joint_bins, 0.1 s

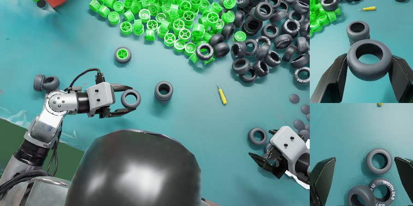R joints 16 -55 -21 -16 16 20 68, 180 -254 79, 34 50 -79, 82 -58 -2, 71. L joints -3 44 0 -23 -18 18 -58, 226 90 94, 33 -84 -43, -94 -34 -6, 46. Camera 96 2 722, 21 4 -98, 19 -98 0

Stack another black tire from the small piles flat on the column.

129 128 127 132 127 124 129 223 127 125 126 130 128 125 129 110
